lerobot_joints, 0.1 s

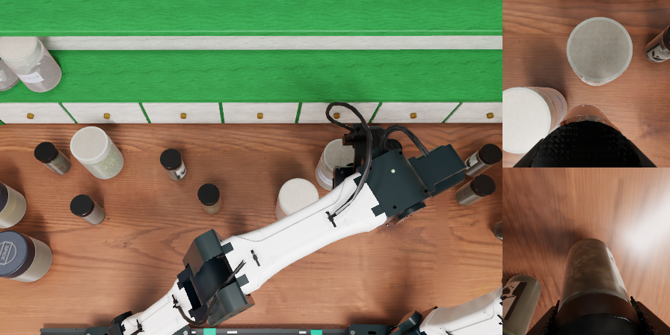R joints -48 107 78 -64 -1 39, 219 -501 97, -2 2 -100, -100 -7 1, 45. L joints -66 131 138 -85 -26 -63, 272 -143 208, 47 4 -88, 1 -100 -3, 43. Camera 31 32 906, 36 0 -93, 0 -100 0
{"right_j1.pos": -48.0, "right_j2.pos": 106.8, "right_j3.pos": 78.1, "right_j4.pos": -63.6, "right_j5.pos": -1.3, "right_j6.pos": 39.4, "right_grip.pos": 43, "left_j1.pos": -65.6, "left_j2.pos": 131.2, "left_j3.pos": 137.7, "left_j4.pos": -85.2, "left_j5.pos": -26.0, "left_j6.pos": -63.0, "left_grip.pos": 42}

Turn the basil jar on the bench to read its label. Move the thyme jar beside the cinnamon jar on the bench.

{"right_j1.pos": -46.8, "right_j2.pos": 108.9, "right_j3.pos": 79.6, "right_j4.pos": -61.9, "right_j5.pos": -1.5, "right_j6.pos": 44.7, "right_grip.pos": 31, "left_j1.pos": -67.8, "left_j2.pos": 133.8, "left_j3.pos": 135.2, "left_j4.pos": -84.9, "left_j5.pos": -28.8, "left_j6.pos": -75.8, "left_grip.pos": 31}
